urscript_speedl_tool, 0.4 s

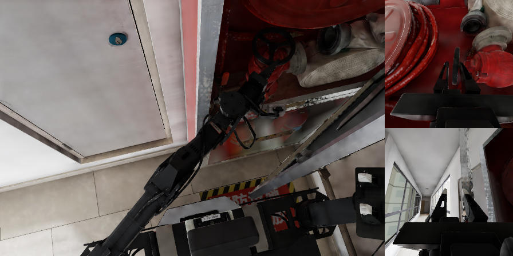R 238 416 44, -60 -79 10, 16 0 99, 31. L 216 692 403, 67 -18 72, 11 98 14, 22. Camera 862, 0 95 32, 100 0 0

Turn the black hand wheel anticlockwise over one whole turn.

speedl(in_tool([0.000, 0.000, 0.000, 0.00, 0.00, 0.00]), a=5) # right
rq_move(173) # right
speedl(in_tool([-0.012, -0.001, -0.009, 0.00, 0.00, 0.00]), a=5) # left
rq_move(203) # left
